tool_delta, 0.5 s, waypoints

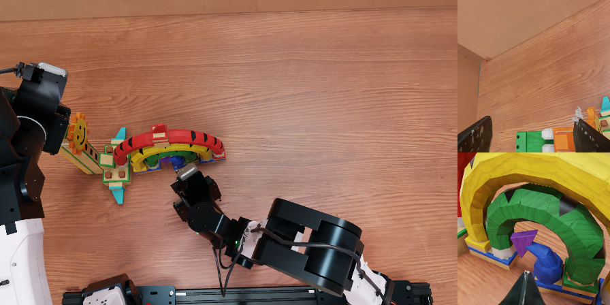R -123 841 248, -55 28 78, 82 1 57, 0. L -316 553 289, -23 57 79, 85 51 -12, 55. Camera 908, -1 94 34, 100 1 0

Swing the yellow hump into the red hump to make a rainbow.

R494489515485506502500 L500500500500500500500
